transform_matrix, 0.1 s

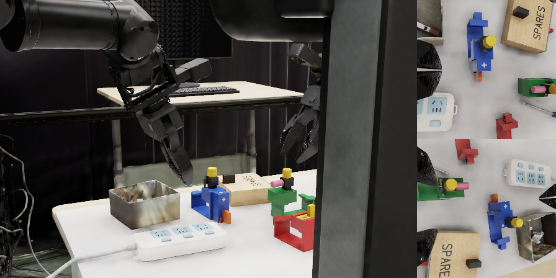R 324 -207 120, 2 55 -83, 100 -3 0, 60. L 309 42 103, 5 -41 -91, -100 -6 -3, 0. Camera -599 405 400, 89 -40 -21, -41 -91 0
right matrix: 0.028 0.999 0.018 0.324 0.834 -0.033 0.550 -0.207 0.550 0.000 -0.835 0.120; gripper: 0.060
left matrix: 0.043 -0.998 0.049 0.309 -0.909 -0.060 -0.412 0.042 0.414 -0.027 -0.910 0.103; gripper: 0.000

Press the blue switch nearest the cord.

right matrix: -0.015 1.000 -0.014 0.263 0.813 0.020 0.582 -0.189 0.582 -0.003 -0.813 0.132
left matrix: 0.008 -1.000 0.020 0.258 -0.943 -0.014 -0.332 0.080 0.332 -0.017 -0.943 0.081
